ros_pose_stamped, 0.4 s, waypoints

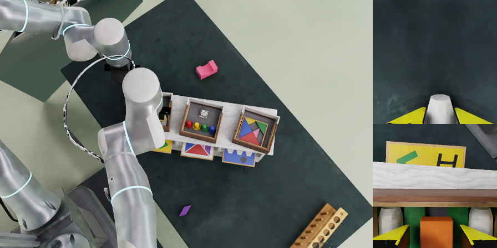R 517 105 186, 0 0 -100, -76 65 0, 43. L 548 365 19, 0 0 -100, -79 62 0, 19. Camera 362 -313 1533, 17 23 -96, 81 -59 0
right_pose: {position: {x: 0.5174, y: 0.1053, z: 0.1861}, orientation: {x: -0.418, y: 0.909, z: 0.000, w: 0.001}}
right_gripper: {position: 0.0426}
left_pose: {position: {x: 0.5477, y: 0.3653, z: 0.0193}, orientation: {x: -0.438, y: 0.899, z: 0.000, w: 0.002}}
left_gripper: {position: 0.0194}

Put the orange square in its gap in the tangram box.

right_pose: {position: {x: 0.5165, y: 0.1060, z: 0.1848}, orientation: {x: -0.419, y: 0.908, z: 0.001, w: -0.001}}
right_gripper: {position: 0.0000}
left_pose: {position: {x: 0.5474, y: 0.3654, z: 0.0193}, orientation: {x: -0.437, y: 0.900, z: -0.002, w: 0.001}}
left_gripper: {position: 0.0000}
